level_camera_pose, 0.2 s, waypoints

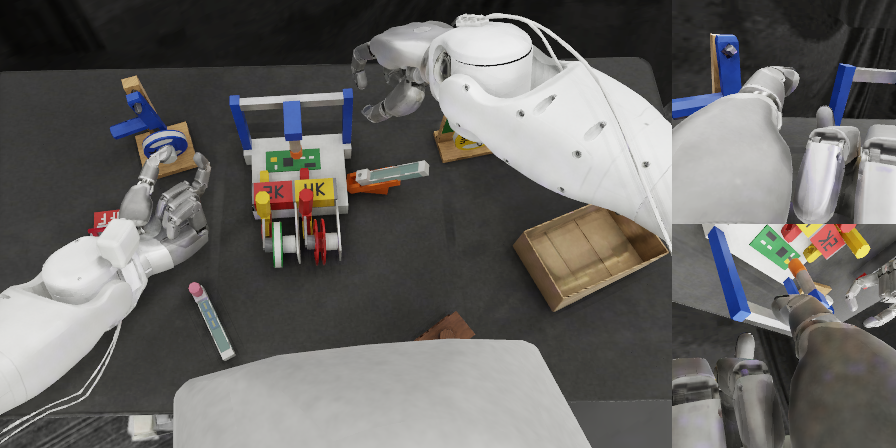R 42 637 437, -35 94 1, 12 6 -99, 31, tips -39 -74 199, -38 -113 197, -16 -72 106, 1 -77 95, 21 -84 84. L -214 691 378, 26 -43 86, 77 63 8, 33, tips -45 74 198, -44 116 198, -17 71 106, 1 78 96, 18 81 87. Camera 840, 0 93 37, 100 0 0
R510659359465594501512506401031t500500500i500500500m500500500r500500500l500500500 L447673344526457586577563508033t500500500i500500500m500500500r500500500l500500500

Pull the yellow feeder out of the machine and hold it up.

R501661364465594499510502400030 L451674343549452572562578510035t500501500i500499500
